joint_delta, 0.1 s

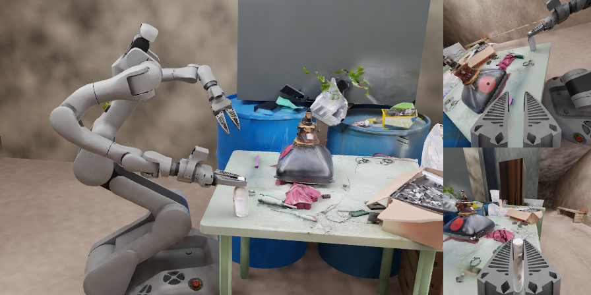R joints -127 1 17 -142 17 10 7, 316 -347 140, 97 -9 -24, -9 -100 0, 26. L joints 91 66 -35 -135 -23 13 -58, 378 143 181, 29 -70 -65, -93 -6 -36, 42. Base. Camera -10 -1832 827, 16 93 -34, 99 -17 0

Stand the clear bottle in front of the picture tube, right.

R492499505482503490501474 L500500500500500500500502 B500500500
